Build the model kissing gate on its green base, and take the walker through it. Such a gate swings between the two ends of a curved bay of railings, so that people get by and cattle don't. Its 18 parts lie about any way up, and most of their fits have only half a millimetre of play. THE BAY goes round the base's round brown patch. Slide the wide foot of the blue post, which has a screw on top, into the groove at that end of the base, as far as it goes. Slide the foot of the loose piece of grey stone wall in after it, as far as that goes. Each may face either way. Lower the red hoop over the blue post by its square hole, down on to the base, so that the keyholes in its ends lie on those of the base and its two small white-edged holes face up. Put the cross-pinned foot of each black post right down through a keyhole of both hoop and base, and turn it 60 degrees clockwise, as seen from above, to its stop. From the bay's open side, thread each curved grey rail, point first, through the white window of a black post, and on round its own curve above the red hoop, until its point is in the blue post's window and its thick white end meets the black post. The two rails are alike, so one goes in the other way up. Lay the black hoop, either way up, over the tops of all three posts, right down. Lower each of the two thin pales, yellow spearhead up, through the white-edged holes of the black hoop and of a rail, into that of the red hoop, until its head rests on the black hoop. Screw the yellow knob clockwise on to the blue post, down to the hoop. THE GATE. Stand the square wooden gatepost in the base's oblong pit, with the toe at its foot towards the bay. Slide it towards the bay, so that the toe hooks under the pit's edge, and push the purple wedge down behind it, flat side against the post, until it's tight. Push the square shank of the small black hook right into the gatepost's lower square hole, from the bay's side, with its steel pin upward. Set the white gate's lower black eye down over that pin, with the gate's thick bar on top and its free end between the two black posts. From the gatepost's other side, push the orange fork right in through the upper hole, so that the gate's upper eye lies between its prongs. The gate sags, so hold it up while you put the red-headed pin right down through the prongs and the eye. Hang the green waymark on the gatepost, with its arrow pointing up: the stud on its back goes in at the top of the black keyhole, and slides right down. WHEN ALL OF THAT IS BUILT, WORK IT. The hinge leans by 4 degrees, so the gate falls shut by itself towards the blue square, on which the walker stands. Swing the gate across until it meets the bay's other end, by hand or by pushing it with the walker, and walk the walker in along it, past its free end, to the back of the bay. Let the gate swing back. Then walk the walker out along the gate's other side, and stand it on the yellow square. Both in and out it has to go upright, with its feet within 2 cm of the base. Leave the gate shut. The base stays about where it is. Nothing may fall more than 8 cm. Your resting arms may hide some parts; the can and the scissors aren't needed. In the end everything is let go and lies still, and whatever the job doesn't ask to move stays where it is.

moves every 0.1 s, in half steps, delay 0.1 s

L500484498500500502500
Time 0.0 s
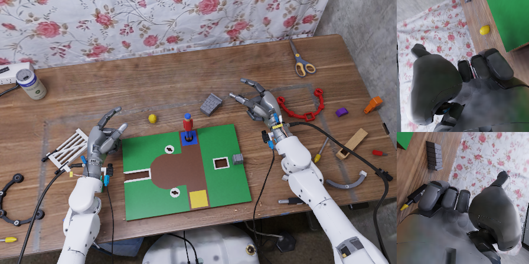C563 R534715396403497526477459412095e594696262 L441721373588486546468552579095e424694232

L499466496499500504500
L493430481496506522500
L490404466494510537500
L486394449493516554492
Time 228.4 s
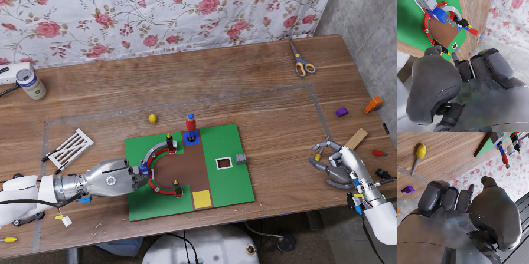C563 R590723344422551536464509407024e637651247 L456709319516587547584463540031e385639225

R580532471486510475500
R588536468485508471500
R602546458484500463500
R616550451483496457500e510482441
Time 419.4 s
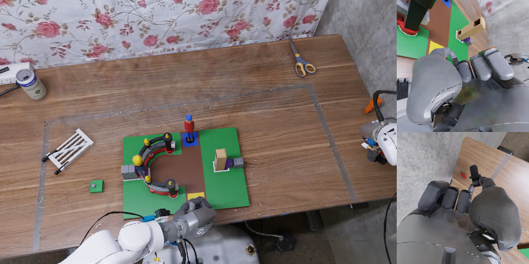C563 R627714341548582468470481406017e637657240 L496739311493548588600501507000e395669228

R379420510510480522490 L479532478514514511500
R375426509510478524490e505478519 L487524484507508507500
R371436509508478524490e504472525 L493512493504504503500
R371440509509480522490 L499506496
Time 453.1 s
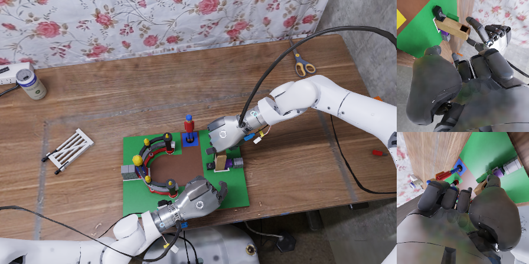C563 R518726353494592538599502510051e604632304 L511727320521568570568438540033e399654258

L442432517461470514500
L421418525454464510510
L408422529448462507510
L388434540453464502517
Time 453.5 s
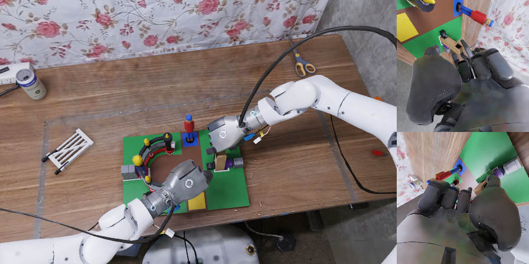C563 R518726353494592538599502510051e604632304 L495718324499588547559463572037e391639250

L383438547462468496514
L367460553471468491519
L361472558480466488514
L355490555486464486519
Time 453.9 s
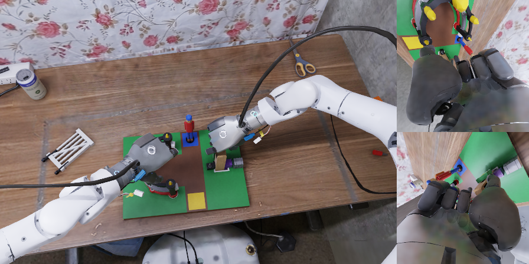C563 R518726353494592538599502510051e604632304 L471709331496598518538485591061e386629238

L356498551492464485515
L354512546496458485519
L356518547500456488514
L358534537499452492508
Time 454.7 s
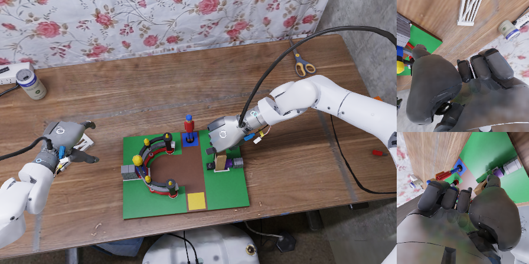C563 R518726353494592538599502510051e604632304 L414717350502599514471488595090e385628232

L387568532489442502500
L406570527486448502500
L423568526486456500500
L446560519490468498500
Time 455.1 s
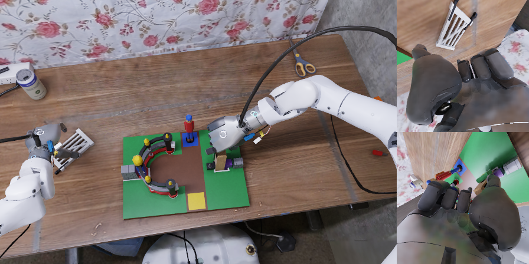C563 R518726353494592538599502510051e604632304 L395730355499600506439495579090e387629245

L459554513492476499500
L477542506494486499500
L487528504498494500500
L494514501
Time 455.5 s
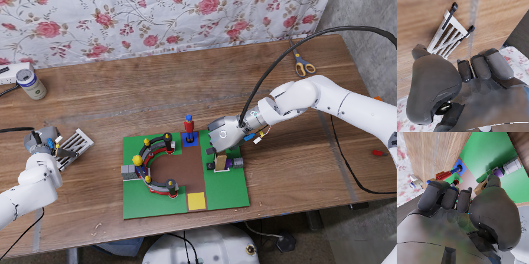C563 R518726353494592538599502510051e604632304 L387742358500600499426500567090e392634255

L498506500
hold
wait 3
L499502508
L494504513
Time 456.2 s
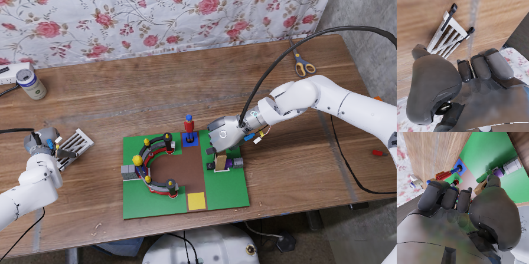C563 R518726353494592538599502510051e604632304 L386743358500600499425500566090e392635256

L489510514498502498500
L487518514
L490528509
L495536503
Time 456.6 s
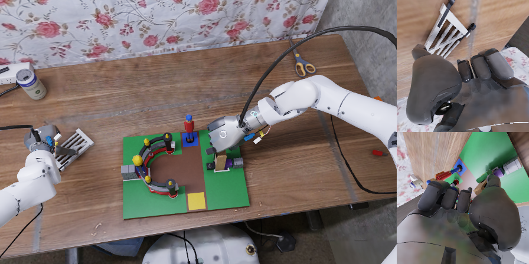C563 R518726353494592538599502510051e604632304 L385745362501600499426501567090e394637258

L496538497
L496532497
L498528500
L498526500
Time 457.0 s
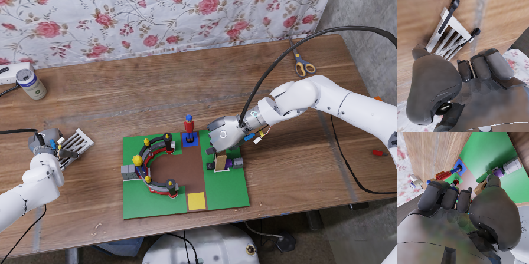C563 R518726353494592538599502510051e604632304 L385752362501600499426502567090e396641261

L498520498
L498516498
L500508500
hold
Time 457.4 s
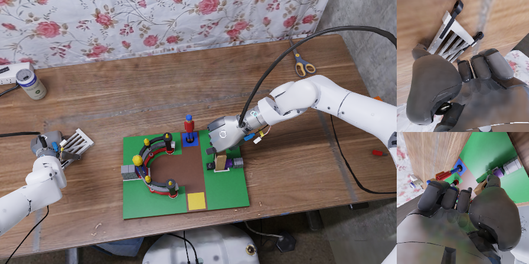C563 R518726353494592538599502510051e604632304 L385756362501600499426502567090e397644262

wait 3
L498502498
L496502497
L496502497500502500460
L496500497500502500460
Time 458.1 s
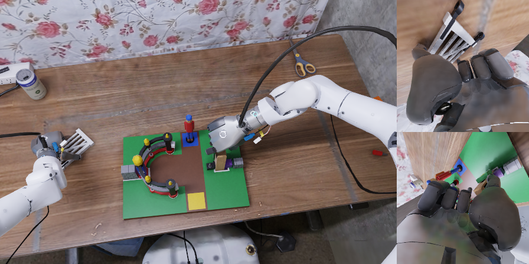C563 R518726353494592538599502510051e604632304 L385756362501600499426502567082e397644262

L494502497498500500460
L495502495498498500460
L496500497500500500460
hold
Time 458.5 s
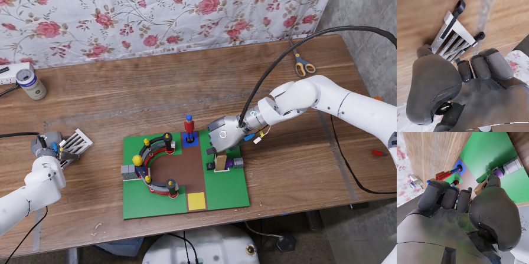C563 R518726353494592538599502510051e604632304 L384756362502600499426502567073e397644261

hold
hold
hold
L500486498
L500470500
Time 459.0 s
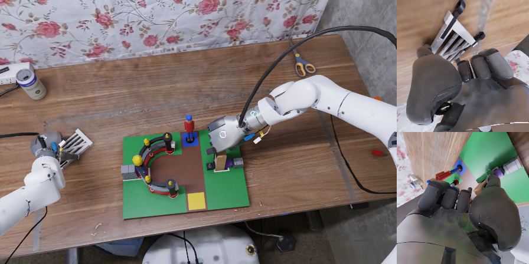C563 R518726353494592538599502510051e604632304 L384756361502600499426502568073e397643261

L499462504
L503466507
L502482502
L502494502
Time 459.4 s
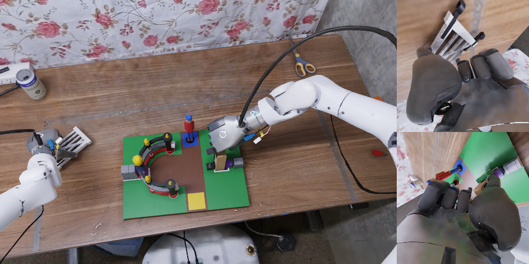C563 R518726353494592538599502510051e604632304 L384750361502600499426502568073e395640259

hold
hold
R495482505504504499500 L504482501500502500490
R492462509508508499500 L506464501500504500490
R487430518515514507500 L522428504505520495490
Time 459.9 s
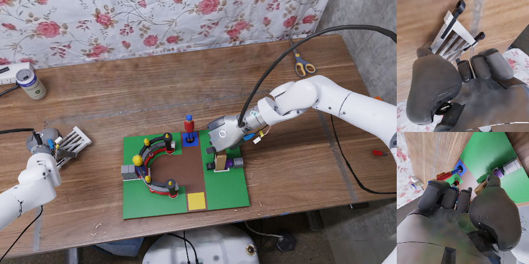C563 R518724354496592540600501508051e606631303 L385748361502600498427503568073e394638257

R485412526521520510500 L540402503510536491490
R484390538525530518500 L561386500514550490490
R483374544528536527500 L580384497516562489490
R488370549523542530500 L586390496520568491490
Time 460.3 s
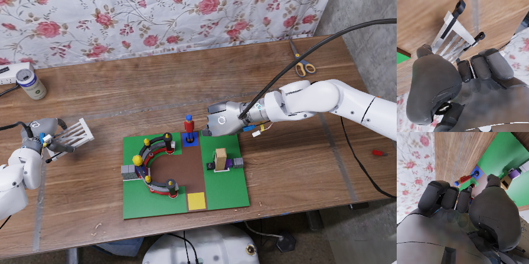C563 R516705361497584554599511489051e616627296 L394729360507600504451500587073e388630247

R486372546517542533500 L584398496521568493490
R487374551510542536500 L584408496524566500490
R489376551506542537500e518508477 L581412499528564505490
R491378553500538538500e508506489 L589418503531562509490
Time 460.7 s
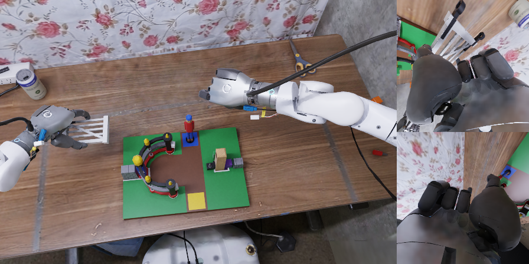C563 R514682371496577563587534464051e624626287 L411713358513598512494489599073e386627241

R489376553495532542500 L595422504534562514490
R491374555491528541493 L599428500539558521490
R489374555487522542493 L601434501542552525490
R485366554486514546500 L610438498545546532490
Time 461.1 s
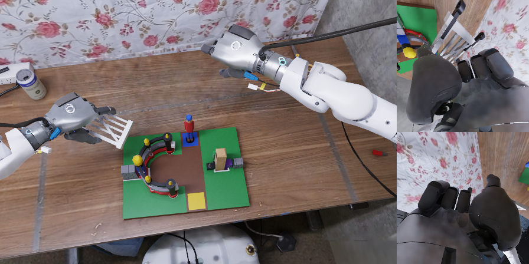C563 R512654384488579560559555440049e625625287 L432698357509594533544467583073e387623246

R488364557486510548500 L616440497547542536490
R485368550480508549492 L616442495550534539490
R483374542473506550492e473500530 L615448493554526542490
R482394525462506546494e473500530 L613454489554516543490
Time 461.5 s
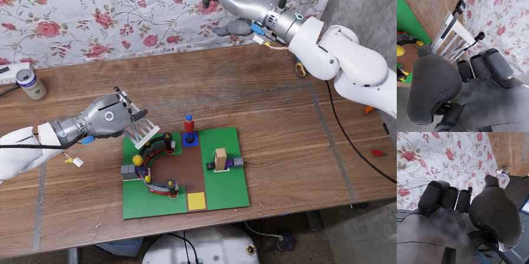C563 R509628394463579549533560427040e621622291 L452689357495578562575462554073e387620244

R482418513450506542500 L614462485552510543490
R478446496442502531495 L607470481548502541490
R478462484437500522500 L599478480544498538490
R477488468440496516500 L583490477535496530490
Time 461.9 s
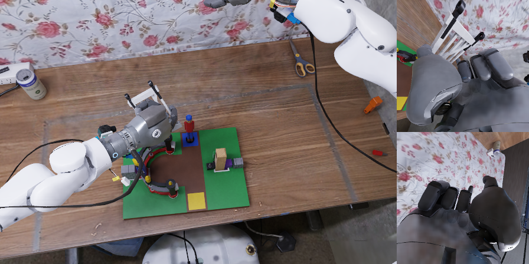C563 R504615394443580518517533407032e616620296 L471681357475543587588473539073e387621246

R473512453443492515500 L566496483528494525490
R472560437458488509500 L540502489518494515490
R472592424474488508500 L528506491509496508490
R474618423477488506500 L511506496503498505490
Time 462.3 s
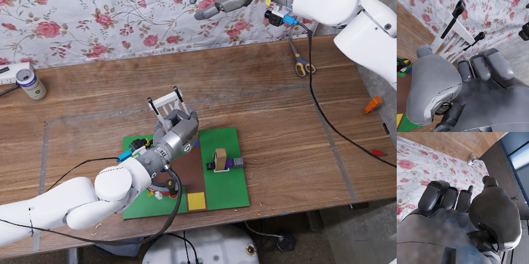C563 R499620383436575486521501402031e614620298 L482679355466522591590480539073e391622255

R477628429477488506500 L509502495
R481620442479488505500e512558488
R484614451479490505500e506556491
R488580465485492506500
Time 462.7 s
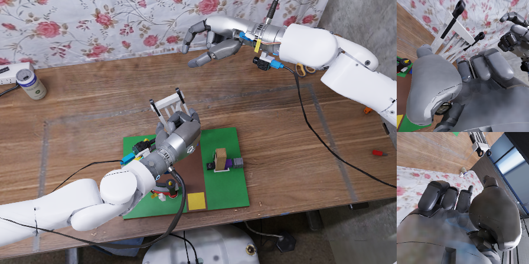C563 R495643370434569470530487405031e618629295 L483680354465521591590481539073e392622257

R492556476489494502500
R495546483492496501500
R495546483491498503500
R496530489
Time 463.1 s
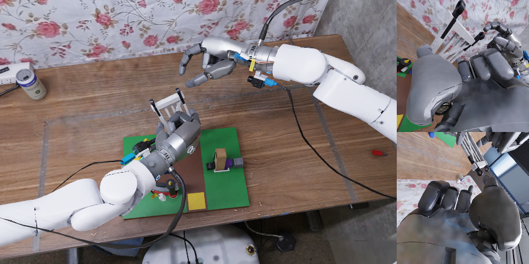C563 R493653366434566463534482407031e618634294 L483680354465521591590481539073e392622257

R499516496
hold
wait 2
R494510497
R491518494
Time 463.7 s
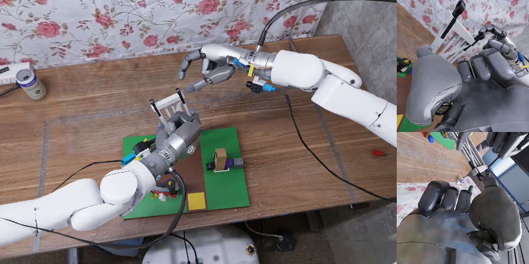C563 R493656364433564462534480408031e618636293 L483680354465521591590481539073e392622257

R480528486
R471532481
R473530479
R478526484
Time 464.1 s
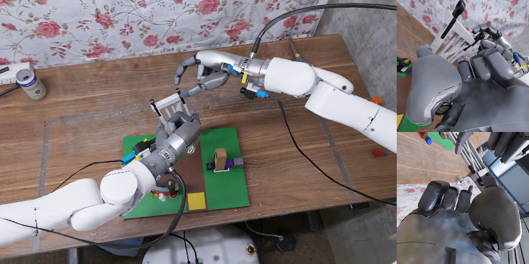C563 R490660363433564462533481408031e617637294 L483680354465521591590481539073e392622257

R482520489
R482518487
R486516489
R488514490
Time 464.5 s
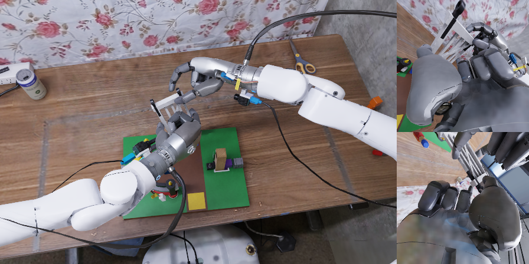C563 R486664361433564462534480408031e616639295 L483680354465521591590481539073e392622257

R493510495
R497506495
R498504498
hold
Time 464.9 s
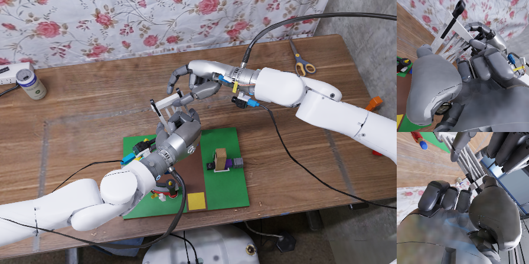C563 R485665360433564462534480408031e616640295 L483680354465521591590481539073e392622257

hold
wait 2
R498500500502500500469
R498500500502500500469
R500500500500500500491
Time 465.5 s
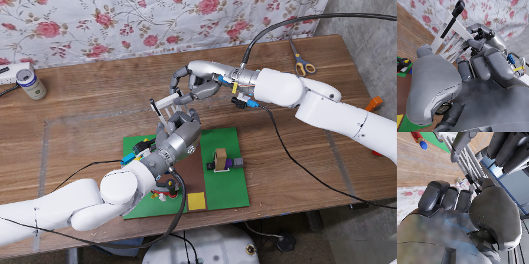C563 R485665360433564462534481408011e616640295 L483680354465521591590481539073e392622257

R500500500500500500491
R500500500500500500491
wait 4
L500500500500500500522
L500500500500500500522
L500500500500500500516
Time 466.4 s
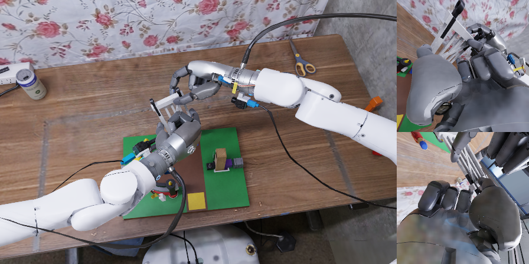C563 R485665360433564462534481408011e616640295 L483680354465521591590481539080e392622257

hold
hold
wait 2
L504498488
L510494475
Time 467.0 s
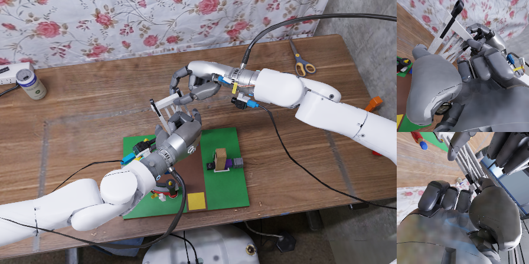C563 R485665360433564462534481408011e616640295 L483680354465520591590481539089e392622257

L515494458
L517494450
L513498460
L509498473
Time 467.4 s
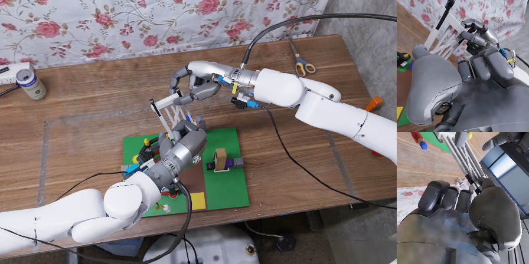C563 R485665360433564462534481408011e616640295 L486678346465520592590481538089e391622255

L500502488
L499504494
L496504499
L496504499
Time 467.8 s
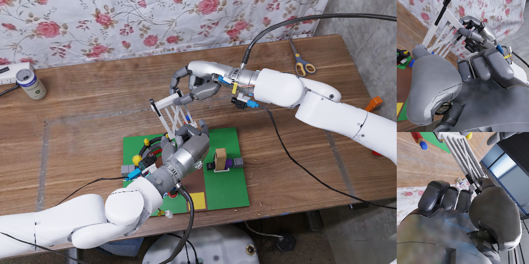C563 R485665360433564462534481408011e616640295 L487677344466520592590481538089e391622255

L496504499
L496504499
L496504499
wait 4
R499484504500498500491 L494488501497498493500
R500470510 L486476500492496487500
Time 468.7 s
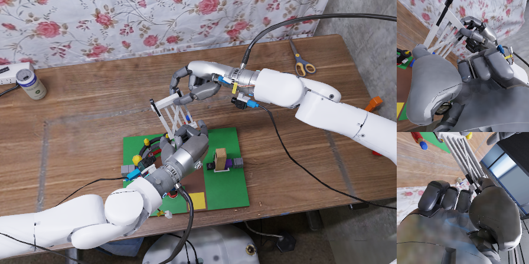C563 R485665359434564462534480408011e615639295 L487678344465521591590481539089e390622253

R500448538506494501491 L485450491480498474500
R500438561508488499491 L487432484469500466500
R501442569510490500491 L493418481466504462500
R503452565508492501491 L498424477462506459500
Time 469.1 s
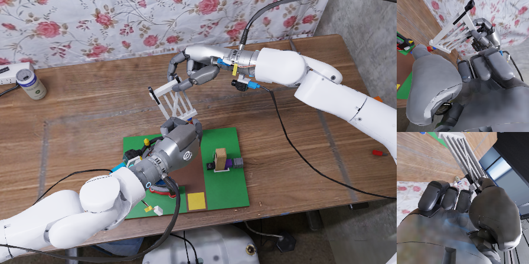C563 R484657366437566459540483410011e611637299 L484671340471547583584472546089e387619243

R503472545504494501491 L497432481461506457490
R503482533504498501491 L492440485459508455490
R502492514 L489452490460508451488
R499496504 L487462494460506449492
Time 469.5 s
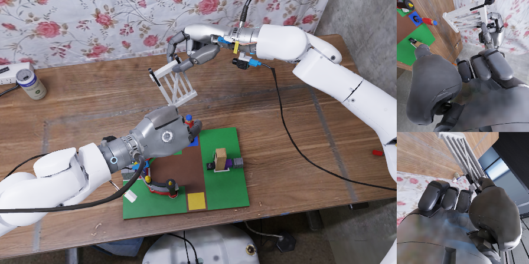C563 R485651374438567459544486411011e605636304 L485660333498578563576460551078e385616233

R500500500 L485476495458504446492
L484484497458502446495
L482498499456502446490
L484504497457502444492
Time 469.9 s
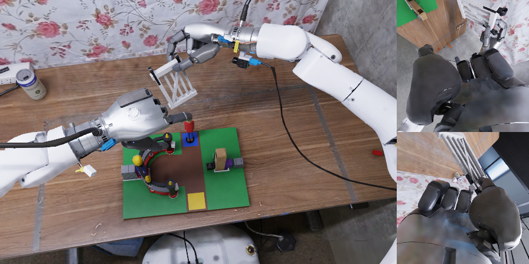C563 R485651375438567459544486411011e605636304 L484653330535586536560449562064e385617234

L482510501459498442492
L484516501459496442495
L486522502459494442493
L485524504459494442495
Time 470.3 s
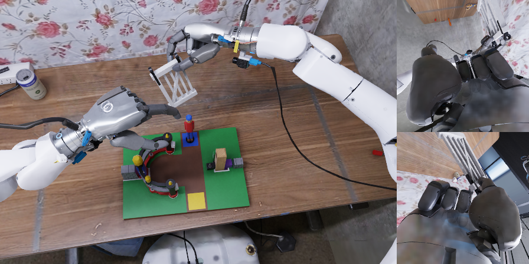C563 R485651375438567459544486411011e605636304 L482651330571569513536448578050e386621239

L483528503459492442493
L483530505459488442495
L485532508459484442491
L487534508461484443493
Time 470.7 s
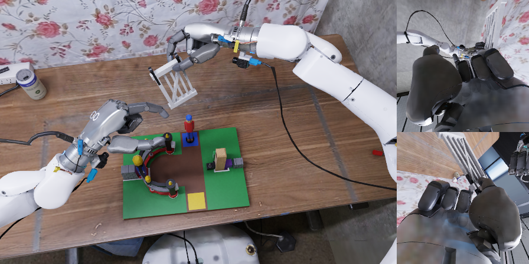C563 R485651375438567459544486411011e605636304 L478653331594534505509462592038e387629244

L487536508461482443500
L486538510461480445500
L483538515462476447500e511566498
L485538518464474447500e509586471
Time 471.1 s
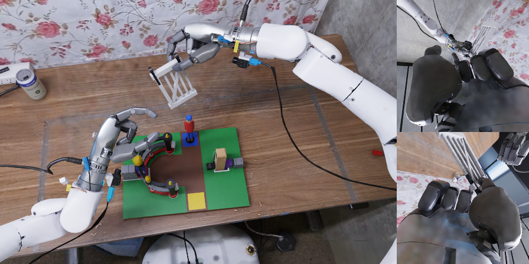C563 R485651375438567459544486411011e605636304 L474659335598496517483490598032e389639247

L484532522469472454500
L482526525474474461500
L478524535479474468500
L477528543482474475500
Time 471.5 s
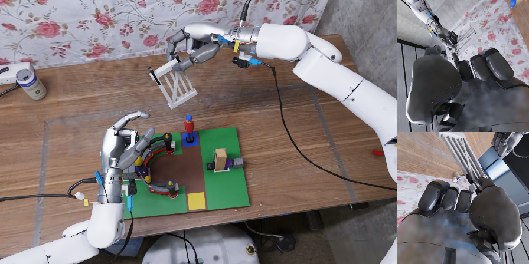C563 R485651375438567459544486411011e605636304 L469667341588474539465520592032e392655241

L477528563491482490500
L476530581501490506500
L485516579509498518500e525532520
L499500567510502522500e522528514
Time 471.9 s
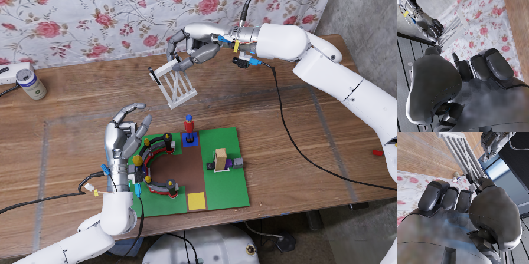C563 R485651375438567459544486411011e605636304 L466673354583473549458526587032e396666241

L499490544508500515500
L500488526507500509500
L504494511
L501496506
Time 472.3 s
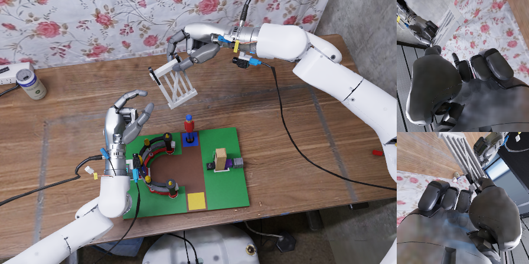C563 R485651375438567459544486411011e605636304 L466672361586479546457517588032e399669243

hold
hold
L502496502
L502496502
hold
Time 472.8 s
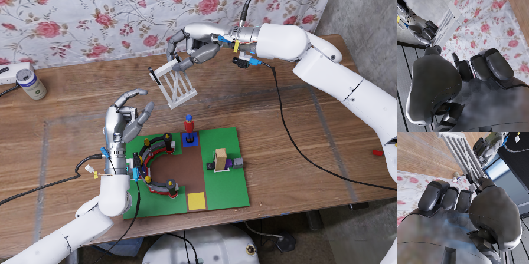C563 R485651375438567459544486411011e605636304 L467672362586479546456517588032e399669243

hold
hold
L511498508
L522494516498500502500
L531490519
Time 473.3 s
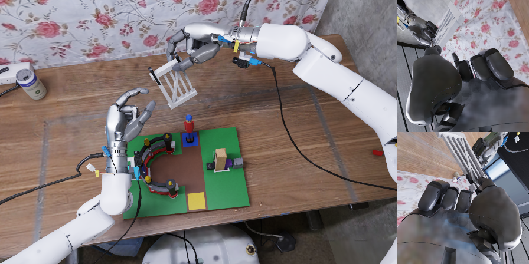C563 R485651375438567459544486411011e605636304 L468672363586479546456517588032e400669244

L535486520e521522510
L532488515e522528504
L520492514
L514496511
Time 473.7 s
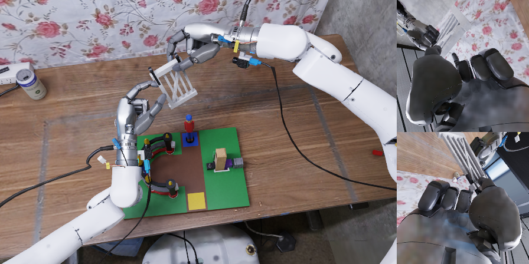C563 R485651375438567459544486411011e605636304 L475670367586480546457517588032e403672247

L515498509
L507498505
Le505512493
Le506510491
